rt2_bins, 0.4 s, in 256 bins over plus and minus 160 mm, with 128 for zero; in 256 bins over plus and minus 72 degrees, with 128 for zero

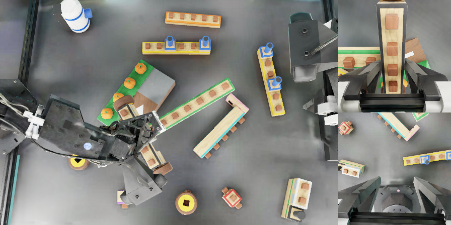R 1 -233 293, 0 23 -97, 100 -2 -1, 51. L -58 78 116, 23 -14 -96, -49 84 -24, 31. Camera -167 -22 774, 25 5 -97, 3 -100 -4

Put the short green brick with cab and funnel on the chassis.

0 128 128 128 128 128 128 46 98 130 100 144 151 165 255
